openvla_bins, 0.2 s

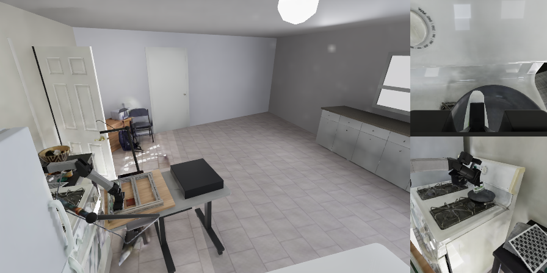R -1300 392 1443, -84 55 5, -18 -37 91, 14. Camera 1047, 0 -93 -38

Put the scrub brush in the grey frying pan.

125 145 134 129 131 122 0
